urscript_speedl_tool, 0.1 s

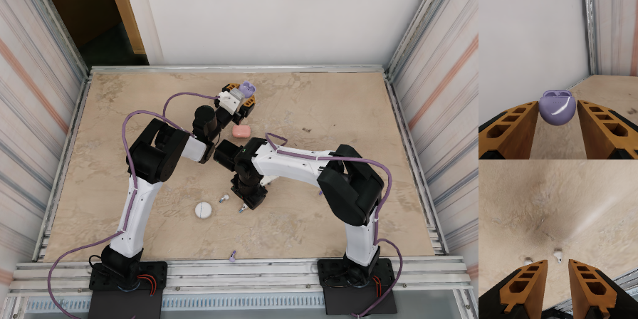R 28 907 382, -2 100 -4, 68 -1 -74, 27. L 20 809 703, 62 -13 77, 78 21 -59, 49. Camera 950, 0 87 50, 100 -1 0

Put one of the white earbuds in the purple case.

speedl(in_tool([0.002, 0.005, 0.040, -0.02, 0.00, 0.22]), a=5) # right
rq_move(181) # right
speedl(in_tool([0.000, 0.000, 0.000, 0.00, 0.00, 0.00]), a=5) # left
rq_move(237) # left
